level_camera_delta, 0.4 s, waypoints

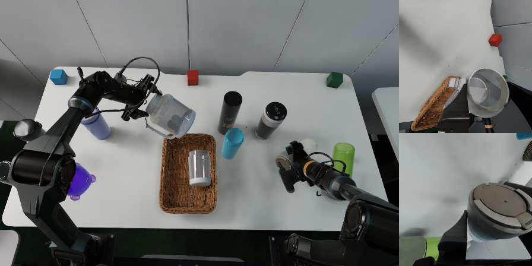R 361 835 290, -1 84 54, -45 -49 75, 79. L -146 716 444, 48 83 29, 56 -54 63, 79. Camera 923, 2 91 42, 100 -2 0

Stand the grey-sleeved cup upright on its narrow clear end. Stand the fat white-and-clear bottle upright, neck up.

R517476533512525532459 L474468466521511524459
